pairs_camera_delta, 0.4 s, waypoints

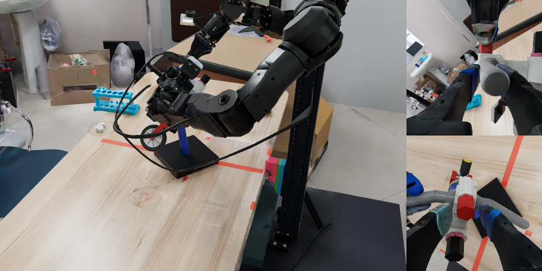R -46 -206 1211, -64 77 2, -6 -7 100, 27. L -61 -169 1156, 17 -52 84, 75 62 23, 15. Camera 776, 0 -84 -55

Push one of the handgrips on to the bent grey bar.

R: position x=+64 y=-27 z=+31 rotation rx=+5.0 ry=-0.7 rz=-6.4 grip=+14 | L: position x=+0 y=+0 z=+0 rotation rx=-0.1 ry=+0.0 rz=+0.0 grip=-15
